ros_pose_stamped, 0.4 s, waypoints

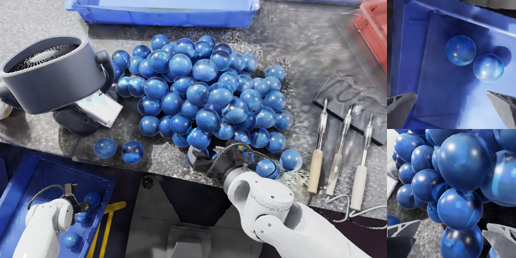R 353 -7 101, 55 49 -67, 22 -86 -45, 74. L 158 455 -218, 15 22 -96, -98 -11 -18, 78. Camera 212 5 765, 28 4 -96, 14 -99 0
right_pose: {position: {x: 0.3528, y: -0.0072, z: 0.1006}, orientation: {x: -0.914, y: -0.031, z: -0.310, w: 0.259}}
right_gripper: {position: 0.0741}
left_pose: {position: {x: 0.1576, y: 0.4555, z: -0.2180}, orientation: {x: -0.746, y: 0.652, z: 0.016, w: 0.136}}
left_gripper: {position: 0.0783}

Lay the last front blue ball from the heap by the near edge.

right_pose: {position: {x: 0.3883, y: 0.0093, z: 0.0634}, orientation: {x: -0.914, y: -0.031, z: -0.310, w: 0.260}}
right_gripper: {position: 0.0742}
left_pose: {position: {x: 0.1578, y: 0.4555, z: -0.2180}, orientation: {x: -0.746, y: 0.652, z: 0.016, w: 0.136}}
left_gripper: {position: 0.0785}
